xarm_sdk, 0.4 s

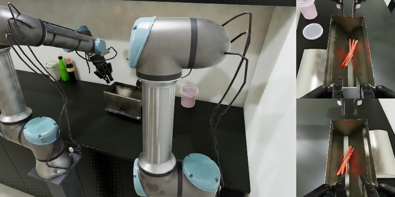R 471 76 199, 4 46 -89, 99 -11 -1, 29. L 491 269 199, -5 -46 -89, -99 11 0, 30. Camera -422 -276 744, 79 27 -54, 31 -95 -1
right.set_servo_cartesian([470.7, 76.3, 199.2, -179.5, -27.3, 83.4])
right.set_gripper_position(282)
left.set_servo_cartesian([491.0, 269.1, 199.4, 179.9, -27.7, -96.3])
left.set_gripper_position(290)

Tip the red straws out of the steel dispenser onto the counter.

right.set_servo_cartesian([444.9, 80.3, 202.2, -179.9, -30.8, 83.6])
right.set_gripper_position(289)
left.set_servo_cartesian([462.7, 257.2, 201.6, 180.2, -31.0, -96.5])
left.set_gripper_position(289)
